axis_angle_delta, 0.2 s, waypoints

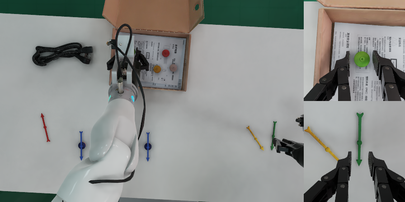R 406 -367 48, 0 0 -100, -7 -100 0, 25. L 687 111 31, 53 0 -85, 0 -100 0, 34. Camera 589 40 835, -7 0 -100, 2 -100 0

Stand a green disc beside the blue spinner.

right position: 0.0 0.0 0.0; rotation: 0.15 -0.39 0.91 0.3; gripper: 2.4
left position: -0.2 -0.1 -0.8; rotation: -0.87 -0.08 0.48 0.2; gripper: 3.5
